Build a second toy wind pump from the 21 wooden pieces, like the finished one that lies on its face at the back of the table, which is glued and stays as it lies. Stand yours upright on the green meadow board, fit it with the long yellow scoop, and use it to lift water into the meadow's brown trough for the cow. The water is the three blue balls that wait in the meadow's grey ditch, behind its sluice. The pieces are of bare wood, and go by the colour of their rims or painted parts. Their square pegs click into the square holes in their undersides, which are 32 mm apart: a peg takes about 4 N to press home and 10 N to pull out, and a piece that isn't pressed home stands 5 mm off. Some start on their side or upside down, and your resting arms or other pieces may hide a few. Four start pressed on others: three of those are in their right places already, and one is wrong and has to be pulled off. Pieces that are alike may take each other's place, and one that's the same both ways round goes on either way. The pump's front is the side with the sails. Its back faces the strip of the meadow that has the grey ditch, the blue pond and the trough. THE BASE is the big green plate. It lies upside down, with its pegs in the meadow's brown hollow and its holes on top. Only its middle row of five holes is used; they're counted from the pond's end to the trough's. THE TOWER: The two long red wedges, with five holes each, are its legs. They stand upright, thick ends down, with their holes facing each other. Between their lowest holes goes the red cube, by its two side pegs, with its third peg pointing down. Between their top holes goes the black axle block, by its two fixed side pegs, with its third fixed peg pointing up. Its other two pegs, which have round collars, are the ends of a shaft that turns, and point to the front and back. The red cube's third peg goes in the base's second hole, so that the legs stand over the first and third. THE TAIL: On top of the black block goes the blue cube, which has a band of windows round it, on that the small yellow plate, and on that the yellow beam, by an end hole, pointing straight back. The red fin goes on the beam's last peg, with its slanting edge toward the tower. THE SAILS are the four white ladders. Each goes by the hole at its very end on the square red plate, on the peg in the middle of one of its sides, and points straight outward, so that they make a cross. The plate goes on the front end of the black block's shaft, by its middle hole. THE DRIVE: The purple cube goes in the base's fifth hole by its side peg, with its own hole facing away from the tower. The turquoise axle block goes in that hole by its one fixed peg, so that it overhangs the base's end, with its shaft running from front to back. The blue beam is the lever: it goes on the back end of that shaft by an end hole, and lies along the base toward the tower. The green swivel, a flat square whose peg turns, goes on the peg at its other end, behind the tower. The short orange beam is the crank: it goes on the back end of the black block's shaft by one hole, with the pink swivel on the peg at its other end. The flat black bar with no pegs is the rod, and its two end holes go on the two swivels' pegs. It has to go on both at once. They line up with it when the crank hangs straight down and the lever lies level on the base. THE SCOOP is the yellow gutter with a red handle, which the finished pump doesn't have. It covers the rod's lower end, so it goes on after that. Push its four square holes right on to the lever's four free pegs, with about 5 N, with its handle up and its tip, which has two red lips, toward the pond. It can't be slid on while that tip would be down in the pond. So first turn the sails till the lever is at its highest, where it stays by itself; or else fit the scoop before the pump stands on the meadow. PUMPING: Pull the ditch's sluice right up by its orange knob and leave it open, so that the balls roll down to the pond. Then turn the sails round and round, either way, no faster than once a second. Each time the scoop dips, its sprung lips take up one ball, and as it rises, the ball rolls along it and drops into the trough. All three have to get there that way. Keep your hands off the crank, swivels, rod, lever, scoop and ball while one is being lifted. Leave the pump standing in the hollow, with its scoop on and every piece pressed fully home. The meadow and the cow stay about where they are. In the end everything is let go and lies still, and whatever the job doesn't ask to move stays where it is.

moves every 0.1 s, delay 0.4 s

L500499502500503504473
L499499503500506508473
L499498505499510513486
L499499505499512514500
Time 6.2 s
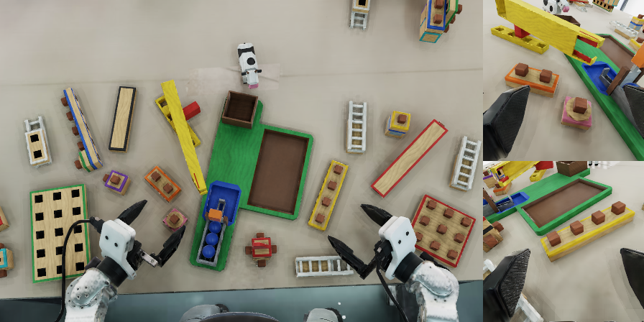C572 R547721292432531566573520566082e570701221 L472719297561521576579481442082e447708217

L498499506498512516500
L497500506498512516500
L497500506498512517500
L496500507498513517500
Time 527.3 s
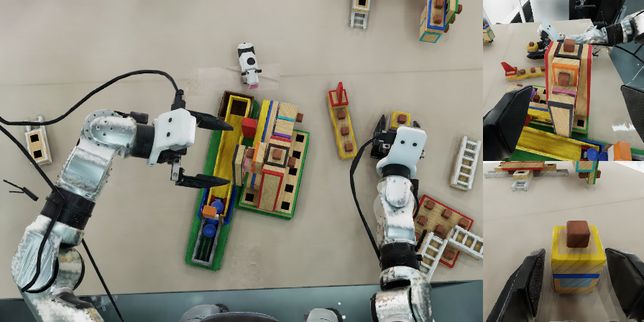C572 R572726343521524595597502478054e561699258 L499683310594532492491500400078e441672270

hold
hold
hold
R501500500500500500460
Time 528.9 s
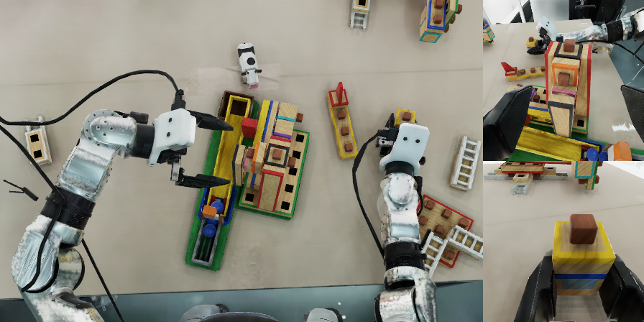C572 R573722343520525595598500480031e564698257 L499683310594532492491500400078e441672270

R466463486501479503490
R467465486501479503490
R469466485501479502490
R470467484501479502490
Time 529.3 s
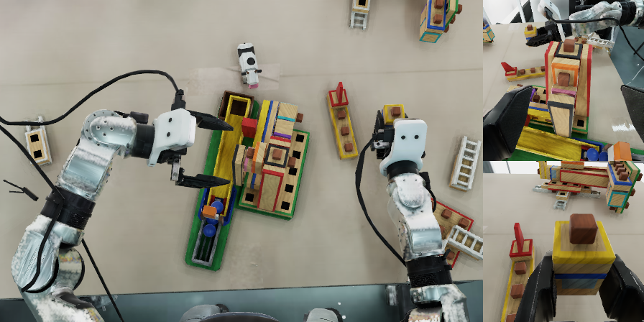C572 R562708338496525597600499505031e573694251 L499683310594532492491500400078e441672270

R470467484500479502490
R470468485501478502490
R471469485501479502490
R471472485501479502490
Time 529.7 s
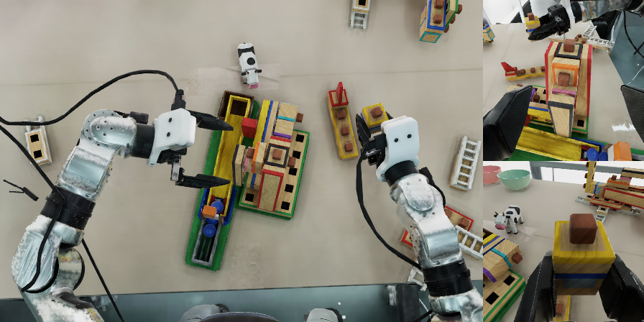C572 R551697332469526592595500532031e578688249 L499683310594532492491500400078e441672270

R471473485501479502490
R471475485500479502490
R472478484499479501490
R473480484499479501490
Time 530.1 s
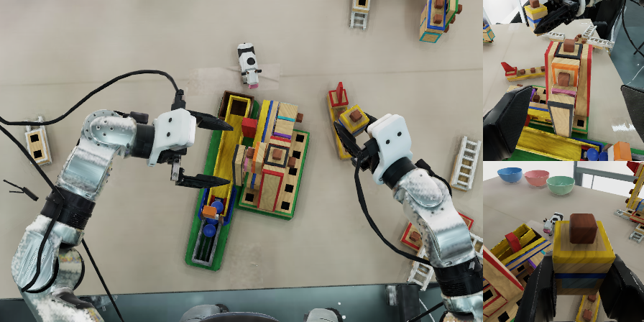C572 R541688326448526581584501554031e580683250 L499683310594532492491500400078e441672270

R474483485499480501490
R474484486499480502490
R476486487500482502490
R485490492500488501490
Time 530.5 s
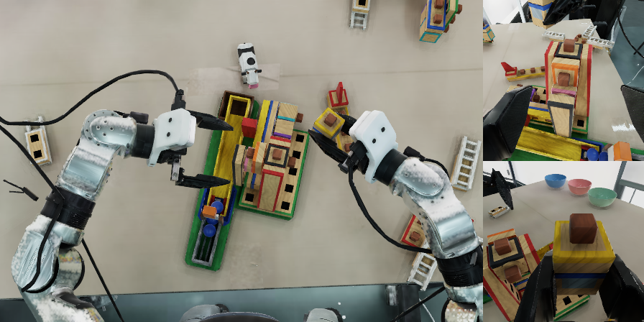C572 R529679319424525561563501578031e580678255 L499683310594532492491500400078e441672270

R489492494500490501490
R489492495500491501490
R489493496500491501490
R493494498500494501490
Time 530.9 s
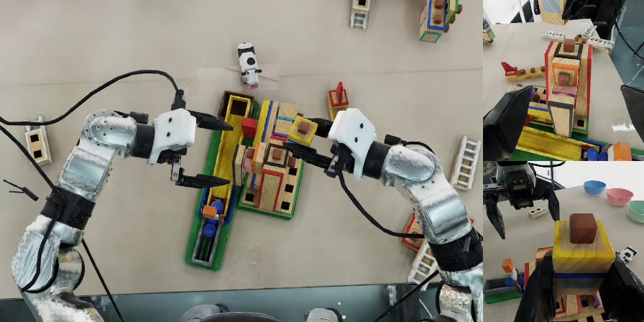C572 R520674313411525539541502591031e578675260 L499683310594532492491500400078e441672270

R497498500500497501490
R498501501501498501490
R498501501
R498502501501498502490
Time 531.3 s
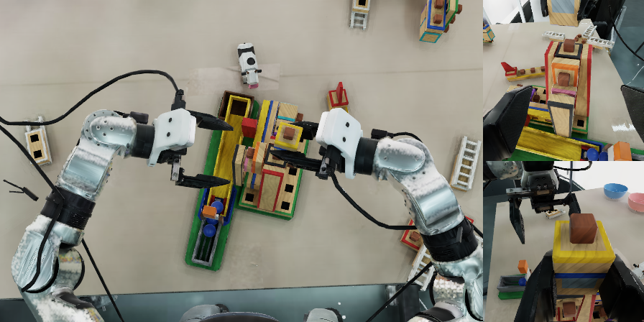C572 R516672311407525528530502596031e576674263 L499683310594532492491500400078e441672270

R498502501
R498501501501498502490
R501500502
R502497503
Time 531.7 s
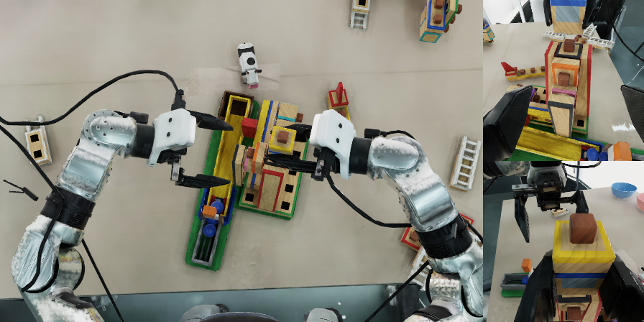C572 R514674310406526523524502597031e575675264 L499683310594532492491500400078e441672270

R503496504
R503496504
R502495504
R502495503
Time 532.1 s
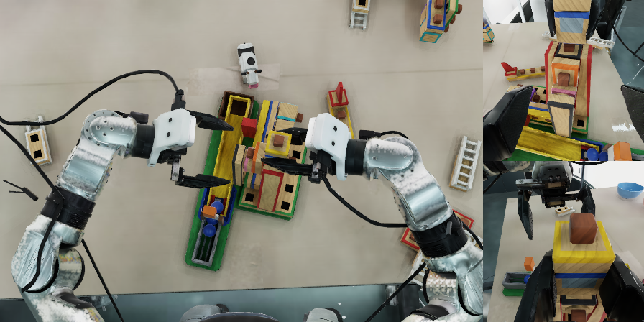C572 R513676309405526520521502598031e574676264 L499683310594532492491500400078e441672270

R502495503
R501496502
R501498501
hold
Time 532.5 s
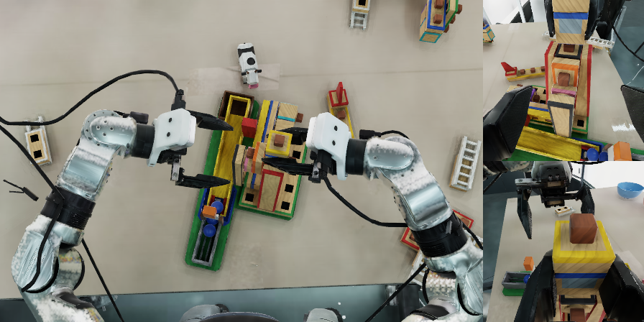C572 R513676309405525520522503598031e574676264 L499683310594532492491500400078e441672270

hold
hold
hold
R500503500
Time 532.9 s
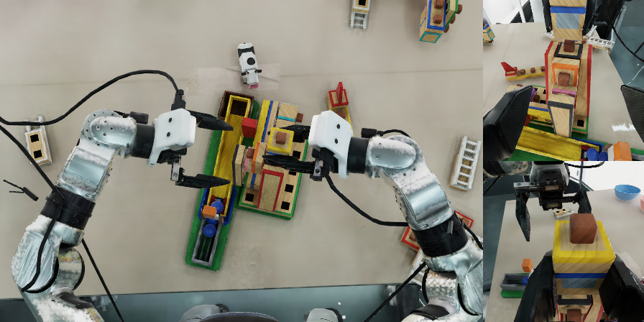C572 R513675310405524521522502597031e574676264 L499683310594532492491500400078e441672270

R499506501501501500490
R499506501
R498504500
R498503499
R498504499
R499505499
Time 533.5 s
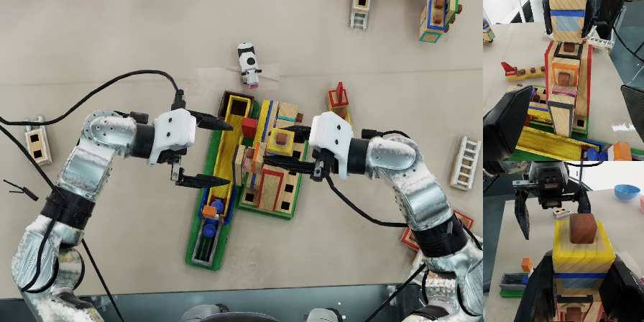C572 R513676310405524521523502597031e574677264 L499683310594532492491500400078e441672270

R499505499
R499505499
R498505499
R498506499
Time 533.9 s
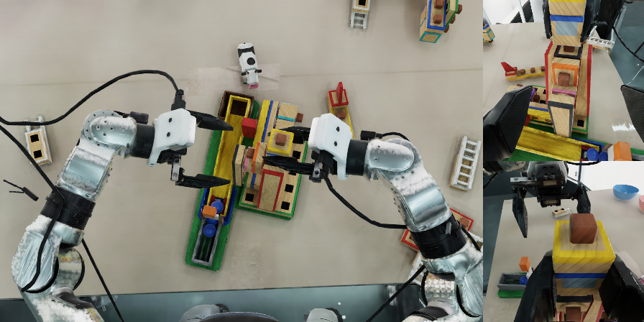C572 R513677310405524522523501597031e574678264 L499683310594532492491500400078e441672270

R499508499498500499490
R500509500
R500509500498500498490
R500511500
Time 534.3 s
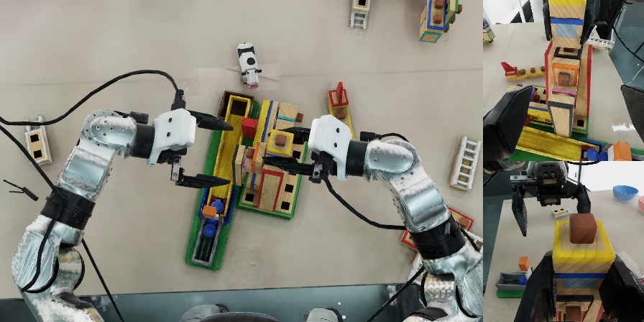C572 R513677310405523522523501597031e574678263 L499683310594532492491500400078e441672270

R501512499497501498490
R501514499497501498490
R501513499496501497490
R501512499497501497490
